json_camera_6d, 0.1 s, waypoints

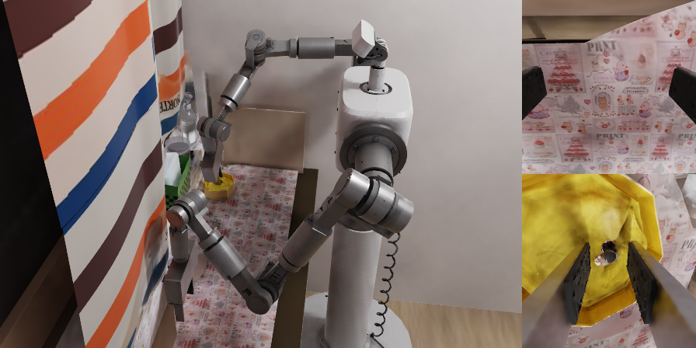R -163 17 2188, 10 59 80, 12 -81 58, 27. L -214 364 1605, -2 82 58, 15 -57 81, 94. Camera 1303, 0 -83 -56
{"right": {"position": [-0.163, 0.017, 2.188], "rotation": [-0.988, -0.039, 0.152, 0.121, -0.809, 0.576], "gripper": 0.027}, "left": {"position": [-0.214, 0.364, 1.605], "rotation": [-0.988, -0.101, 0.115, 0.152, -0.568, 0.809], "gripper": 0.094}}

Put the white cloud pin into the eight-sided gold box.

{"right": {"position": [-0.163, 0.006, 2.169], "rotation": [-0.988, -0.040, 0.151, 0.121, -0.811, 0.573], "gripper": 0.025}, "left": {"position": [-0.214, 0.364, 1.605], "rotation": [-0.988, -0.100, 0.115, 0.152, -0.567, 0.809], "gripper": 0.094}}
